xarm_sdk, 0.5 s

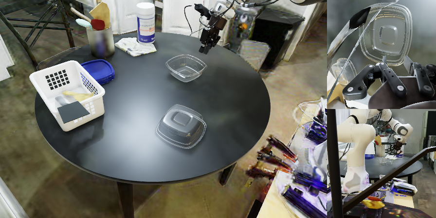R 637 -205 119, 9 49 -86, -15 -85 -50, 44. Camera 215 679 639, 43 -59 -69, -79 -61 3
arm.set_servo_cartesian([636.9, -204.6, 119.2, -149.9, -0.1, -9.7])
arm.set_gripper_position(423)

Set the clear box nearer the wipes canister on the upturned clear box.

arm.set_servo_cartesian([667.5, -245.3, 95.2, -152.6, 0.2, -10.2])
arm.set_gripper_position(426)
